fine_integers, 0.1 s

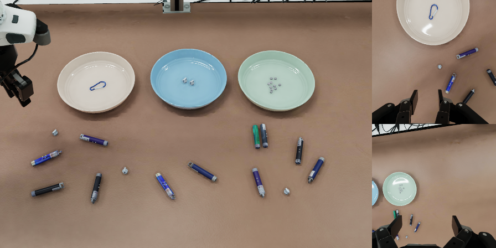R 630 -442 383, 9 0 -100, -15 -99 -1, 88. L 536 345 149, -3 -1 -100, -63 -77 2, 40. Camera -8 -2 854, 55 -1 -83, -1 -100 1
62981,-44170,38330,-31273,2308,-1455,8823,53631,34485,14850,29418,-10533,-330,3967

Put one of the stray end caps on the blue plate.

62981,-44171,38331,-31273,2307,-1455,8823,53452,32702,11748,29246,-11441,-124,4038
